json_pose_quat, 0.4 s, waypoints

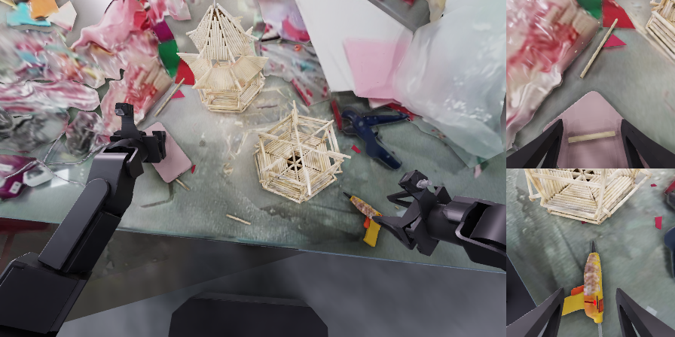R 445 -281 78, 36 45 -82, 78 -63 -1, 53. L 623 254 27, 79 3 -62, 3 -100 -1, 58. Camera 330 -40 551, 37 5 -93, 6 -100 -3
{"right": {"position": [0.445, -0.281, 0.078], "rotation": [0.132, -0.861, -0.408, -0.273], "gripper": 0.053}, "left": {"position": [0.623, 0.254, 0.027], "rotation": [0.010, -0.899, -0.012, -0.438], "gripper": 0.058}}

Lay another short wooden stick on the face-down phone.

{"right": {"gripper": 0.055}, "left": {"position": [0.605, 0.239, 0.049], "rotation": [0.024, -0.899, -0.045, -0.435], "gripper": 0.059}}
